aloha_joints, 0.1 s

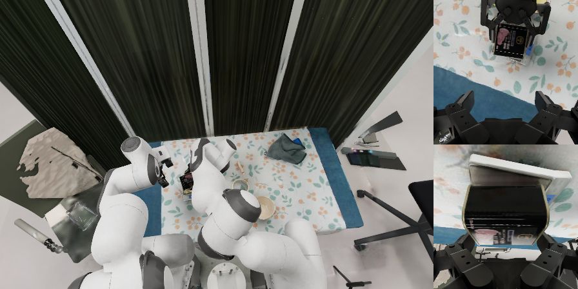R joints 93 46 -59 -122 99 105 -1, 379 209 75, -26 66 -71, -93 -37 0, 85. L joints 9 -36 5 -164 -6 131 32, 336 305 226, 9 -11 -99, -87 -50 -2, 85. Camera -116 24 1233, 53 3 -85, 3 -100 -2
[0.158, -0.630, 0.081, -2.854, -0.107, 2.286, 0.552, 1.00, 1.628, 0.800, -1.036, -2.131, 1.729, 1.838, -0.026, 1.00]

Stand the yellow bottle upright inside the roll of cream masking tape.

[0.158, -0.630, 0.081, -2.854, -0.107, 2.286, 0.552, 1.00, 1.633, 0.787, -1.044, -2.138, 1.719, 1.833, -0.023, 1.00]
